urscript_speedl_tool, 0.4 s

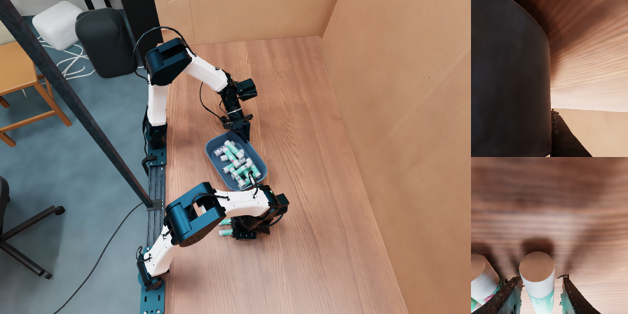R -10 1017 301, -39 92 -5, 10 -1 -99, 26. L 35 976 638, 35 66 -67, 82 13 56, 4. Camera 1034, -1 87 50, 100 1 0

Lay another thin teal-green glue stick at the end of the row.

speedl(in_tool([-0.038, -0.018, -0.143, 0.01, 0.12, -0.05]), a=5) # right
rq_move(161) # right
speedl(in_tool([0.000, 0.000, 0.000, 0.00, 0.00, 0.00]), a=5) # left
rq_move(255) # left
